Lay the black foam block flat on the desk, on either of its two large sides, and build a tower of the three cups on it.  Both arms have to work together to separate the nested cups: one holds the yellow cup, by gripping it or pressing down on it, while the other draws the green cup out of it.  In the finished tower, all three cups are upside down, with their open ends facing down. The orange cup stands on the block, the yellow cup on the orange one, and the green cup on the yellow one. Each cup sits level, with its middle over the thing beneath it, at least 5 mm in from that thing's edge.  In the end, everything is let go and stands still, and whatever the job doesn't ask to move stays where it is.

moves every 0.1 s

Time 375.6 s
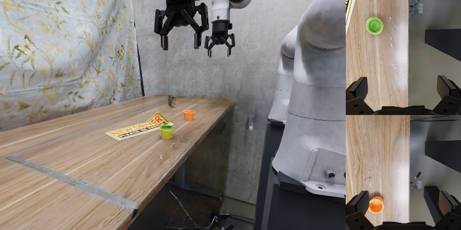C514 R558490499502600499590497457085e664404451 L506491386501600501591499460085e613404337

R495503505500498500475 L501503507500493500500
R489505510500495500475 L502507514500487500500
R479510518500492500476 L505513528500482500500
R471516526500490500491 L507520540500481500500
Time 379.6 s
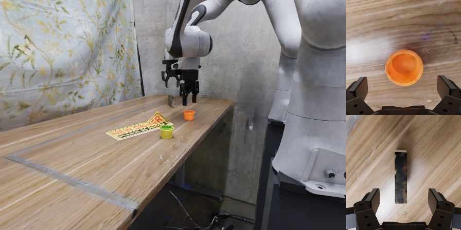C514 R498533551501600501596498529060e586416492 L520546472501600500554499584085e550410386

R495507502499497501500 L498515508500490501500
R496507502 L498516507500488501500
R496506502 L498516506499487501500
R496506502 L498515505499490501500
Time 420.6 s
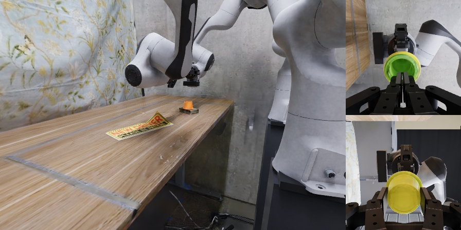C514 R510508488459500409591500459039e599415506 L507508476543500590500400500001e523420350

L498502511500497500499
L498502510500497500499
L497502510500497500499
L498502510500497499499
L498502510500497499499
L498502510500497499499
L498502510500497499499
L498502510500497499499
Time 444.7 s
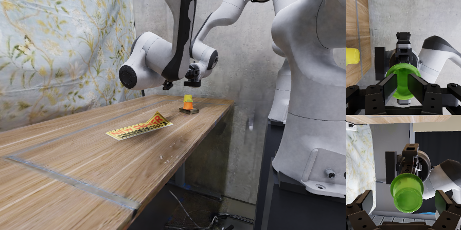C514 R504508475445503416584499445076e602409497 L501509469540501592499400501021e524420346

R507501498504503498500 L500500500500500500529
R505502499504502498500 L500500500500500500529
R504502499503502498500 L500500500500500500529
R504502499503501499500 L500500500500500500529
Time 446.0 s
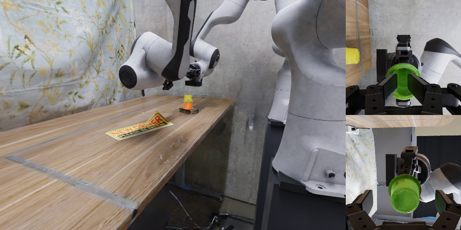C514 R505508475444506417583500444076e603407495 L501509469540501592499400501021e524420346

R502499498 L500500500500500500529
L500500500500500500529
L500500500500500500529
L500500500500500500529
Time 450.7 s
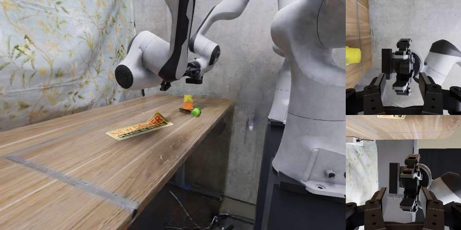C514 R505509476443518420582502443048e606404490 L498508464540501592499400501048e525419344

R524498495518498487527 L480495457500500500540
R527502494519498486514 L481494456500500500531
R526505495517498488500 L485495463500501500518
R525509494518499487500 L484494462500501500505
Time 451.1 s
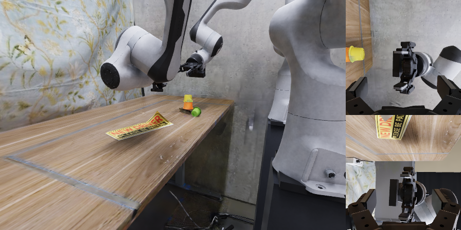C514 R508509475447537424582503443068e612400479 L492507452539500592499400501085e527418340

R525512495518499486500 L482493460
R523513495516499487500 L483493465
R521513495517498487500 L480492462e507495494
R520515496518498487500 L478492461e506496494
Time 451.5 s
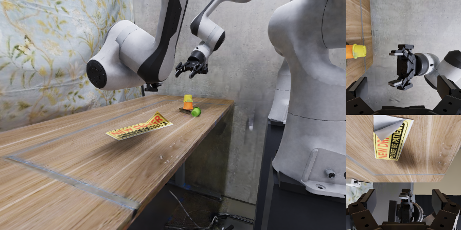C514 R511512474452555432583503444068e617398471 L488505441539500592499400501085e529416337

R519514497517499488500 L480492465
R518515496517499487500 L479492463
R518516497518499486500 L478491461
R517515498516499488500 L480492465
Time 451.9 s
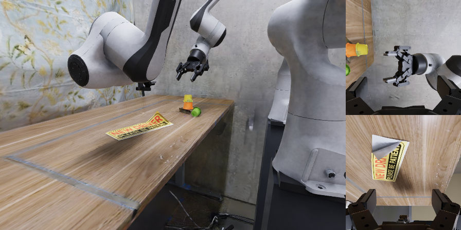C514 R513516473459570442584504445068e619397466 L483503431539501592499400501085e531416335

R516516498517499488500 L478492462
R517517499518499487500 L477491461
R517516500517500488500 L480492465
R516516499518500487500 L478492463
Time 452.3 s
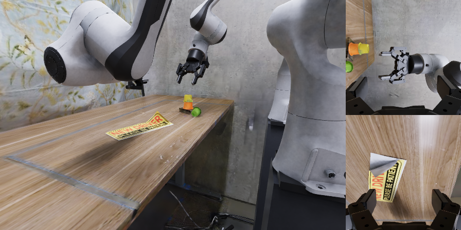C514 R515520472467583455584504446068e620397463 L477501420539501592499400501085e532416331

R516517500519500487500 L477492461
R515516501517500488500 L479493465
R514518501518500487500 L479494466
R515520502520500486500 L480495468
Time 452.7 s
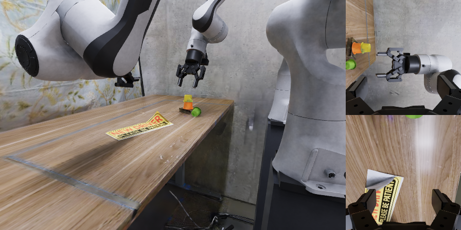C514 R516524472477593471585504448068e619397461 L472498410539502592500400503085e533416329

R514523503523500484500 L483497474
R513526503524500484500 L486498480
R511528504523500484500 L490501488503501499500e490510494
R509530505522500484500 L493502493503501499500
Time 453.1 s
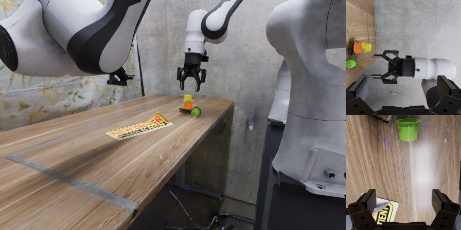C514 R519529471492600498586506450068e617398461 L469496405539503592500400503085e533416328

R506530506521501484500 L495504497503501499500
R504529506520501483500 L495504499
R503527507519502483500 L495504500
R502527508520502482500 L495504500
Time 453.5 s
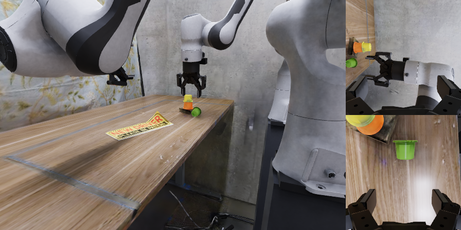C514 R522536472506597522587506451068e608400469 L469496404539503592500400503085e533417328

R502527508521502482500 L495504499
R502527508522501482500 L495504499
R502527509523501483500 L495503499
R501526512524501483500 L497502499
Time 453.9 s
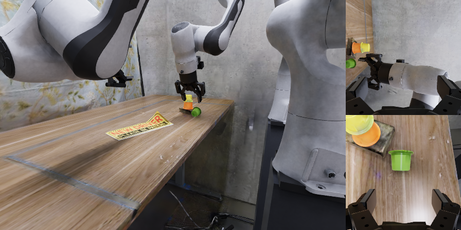C514 R523541472521588542588503452068e594406477 L468497404539500592499400501085e531418327

R500521513518501487500
R499519514517501489500
R499516517516501490500 L502499499
R500512519517501491500 L502498499
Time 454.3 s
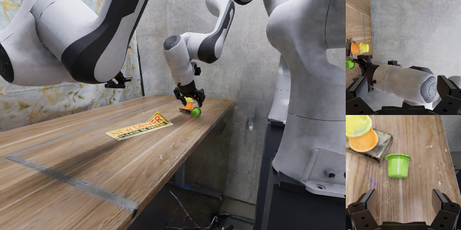C514 R524546472530578555588500452068e582414478 L467498404539499592498400500085e530420326

R499510517514501492500 L502498500
R499510515513501493500 L502498500
R499510516513500493500 L502499500
R499509516513500494500 L502499500
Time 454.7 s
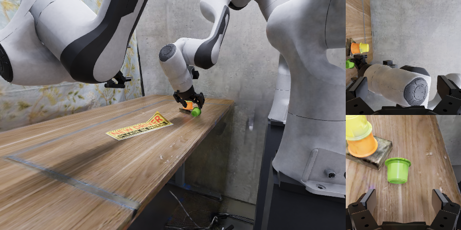C514 R525548474535570562588499452068e576419477 L467497404540499592498400500085e530420326

R499508515510500496500 L502499500
R498507514507501498500 L502499500
R498505514506501499500 L502499500
R498502515505500499500 L502499500
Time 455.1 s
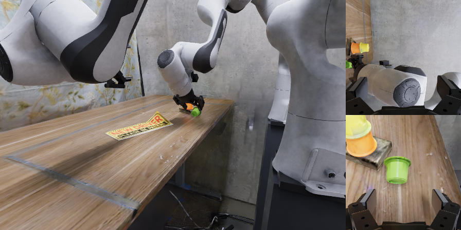C514 R525550474536568564588498452068e573422476 L467497404540499592498400500085e530420326

R498500515505500499500 L502499500
R498500514505500499500 L502499500
R499500514505500499500 L502499500
R499500514505500499500 L502499500
R499500513505500499500 L502499500
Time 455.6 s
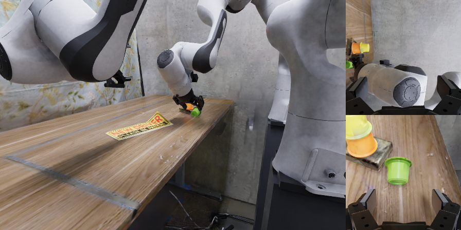C514 R525550474536568564588499452068e573422477 L467497404540500592499400500085e530419326

R499500513505500499500 L502500501
R499500513505500499500 L502500501
R499500513505500499500 L502501501
R499500513505500499500 L502501501
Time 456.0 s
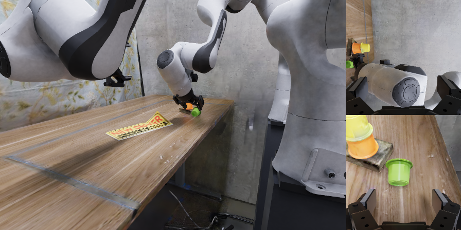C514 R525550475536566565588499452068e573422477 L467497404540501592500400501085e530419327

R499502511504500499500 L502501501
R499503507 L502501501
R500503503 L502501501
L502501501
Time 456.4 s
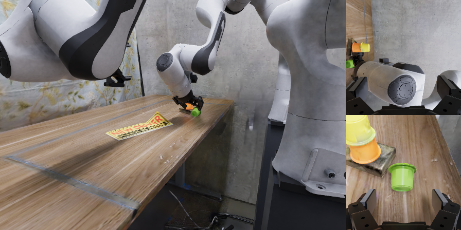C514 R524551477537565567588499452068e572423477 L468497404540500592500400501085e530419327

L502501501
hold
hold
hold
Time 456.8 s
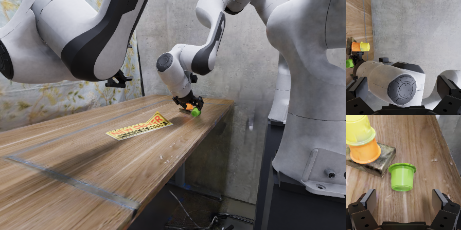C514 R524551477537564567588500452068e572423477 L468497404540500592499400501085e530419327

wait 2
R504506508
R507512514
R508513515
R510516515
R510516512
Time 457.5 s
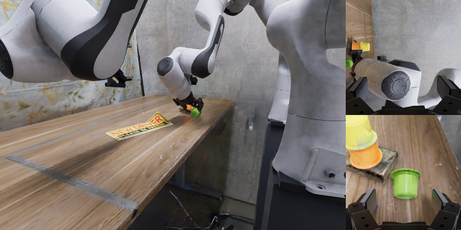C514 R525553482538562568588500452068e571424478 L468497404540500592499400501085e530419327

R510515511498501501500
R509513510497501501500
R508511508497501501500
R508510507497500502500
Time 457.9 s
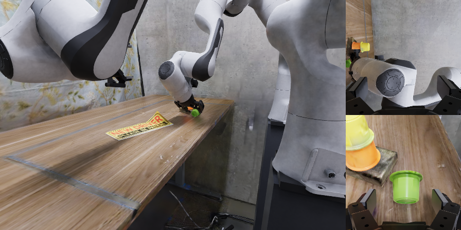C514 R527556485538562568587500451068e571425479 L468497404540500592499400501085e530419327

R508510507497500502500
R508510507497500502500
R508510507497500501500
R507508505497500501500
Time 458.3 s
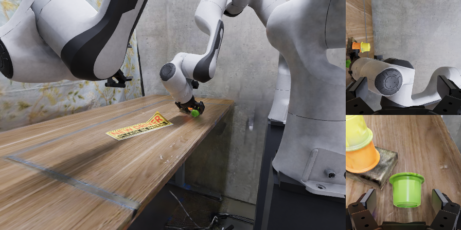C514 R528557487538562568587500451068e571425480 L468497404540501592499400501085e530419327

R506506503497501501500
R505505501497500501500
R505504500497500501500
R504504500497500501500
R504504500497500501500
R504504500497500501500
R504504500497500501500
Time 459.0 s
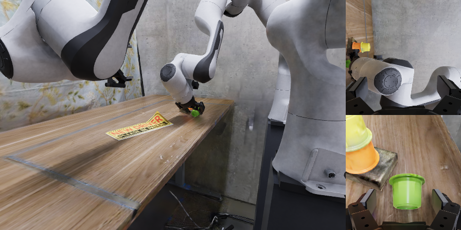C514 R528558487538562568587500451068e571426480 L468497404540501592499400501085e531419327

R504504500497500501500
R505504501
R504502501
R503499501
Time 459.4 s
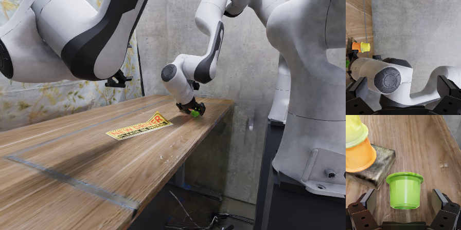C514 R529560487538564567587499451068e571426481 L468497404540501592499400501085e531419327

R501498499
R500497499
R500497499
R500497499500500501460
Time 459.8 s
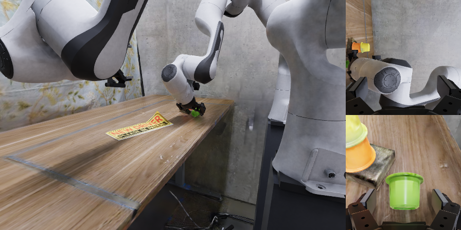C514 R529560487538564567587499450068e571426481 L468497404540500592499400501085e531419327

R500497499500500501460
R500497499500500501460
R500497499500500501460
R500497499500500501464
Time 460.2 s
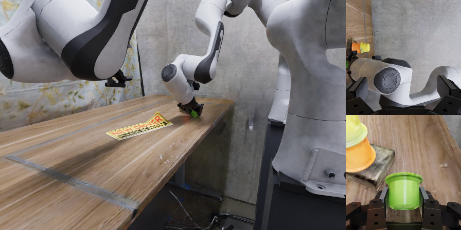C514 R529560487538564567587500450035e571426481 L468497404540500592499400501085e531419327

R500497499500500501466
R500497499500499500466
R500497500500499500466
R501497500
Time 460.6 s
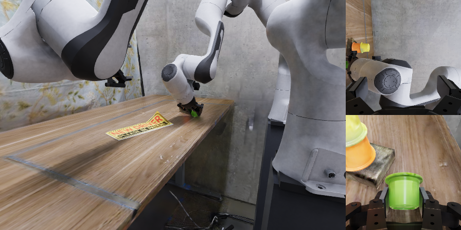C514 R529560487538564566587500450035e571425481 L468497404540500592499400501085e531419327

R501497501
R501497501
R501497501
R501497501
R500497501
R500497501
R500498501
hold
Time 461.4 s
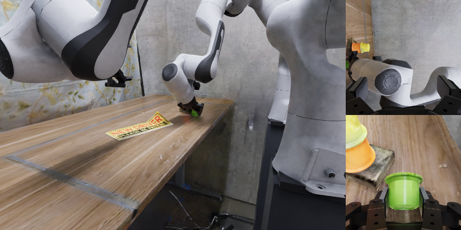C514 R529559487538564567587500451035e572425481 L468497404540500592499400501085e531419327

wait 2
R499496500
R499493499
R498486498494498500490
R498480498489496500490
R499475498482493499490
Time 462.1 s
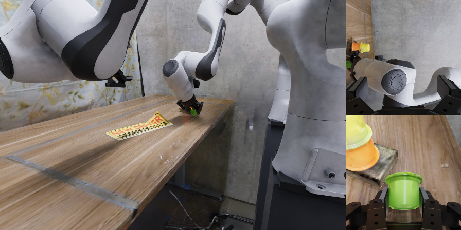C514 R528557486535568564589499453035e575422482 L468497404540500592499400501085e531419327

R502470500477491498490
R504468500474490498490
R505468501473490498490
R505469501474490499490
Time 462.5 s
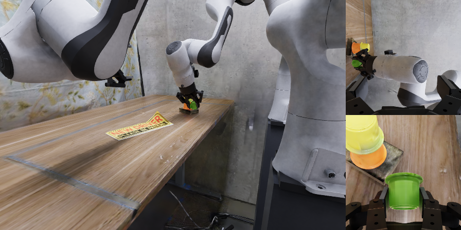C514 R527549487530582548593487465035e587412484 L468497404540500592499400501085e531419327

R504470501474490499490
R503472501474489499490
R502472501473489499490
R501473503473489499490
